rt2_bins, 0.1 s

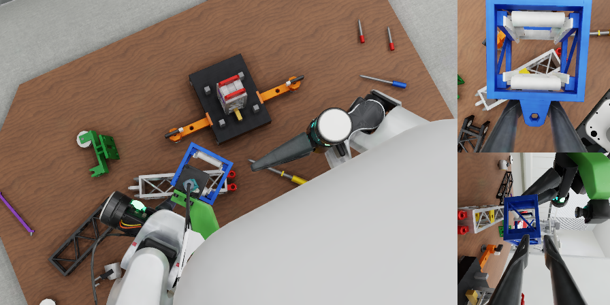R 222 -40 129, 4 100 -6, -4 6 100, 15. L 235 56 104, 42 -46 -78, -78 -62 -6, 20. Camera 151 45 817, 15 -8 -99, -45 -89 0

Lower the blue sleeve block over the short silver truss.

0 128 129 128 127 126 129 161 128 127 128 128 128 125 255
